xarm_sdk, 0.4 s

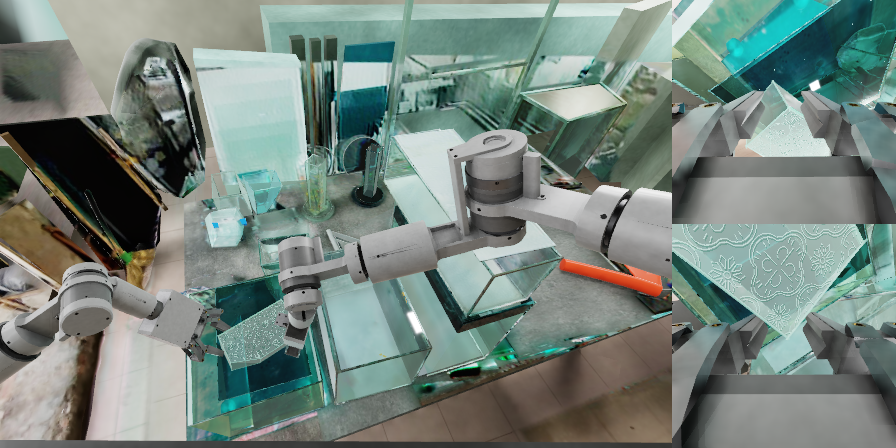R 448 85 305, 29 11 -95, 93 -25 25, 41. L 427 269 306, 11 -37 -92, 96 -20 19, 43. Base. Camera 104 -1 1062, 68 0 -73, 0 -100 1
right.set_servo_cartesian([448.0, 84.6, 304.9, 165.2, -10.3, 77.6])
right.set_gripper_position(472)
left.set_servo_cartesian([427.0, 269.5, 306.0, 168.3, 19.5, 74.5])
left.set_gripper_position(487)
base.move(0.0, 0.0, 0.0)

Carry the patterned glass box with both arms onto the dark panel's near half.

right.set_servo_cartesian([445.6, 88.0, 269.0, 165.3, -10.4, 77.8])
right.set_gripper_position(465)
left.set_servo_cartesian([424.5, 272.7, 269.5, 168.3, 19.5, 74.5])
left.set_gripper_position(479)
base.move(0.0, 0.0, 0.1)
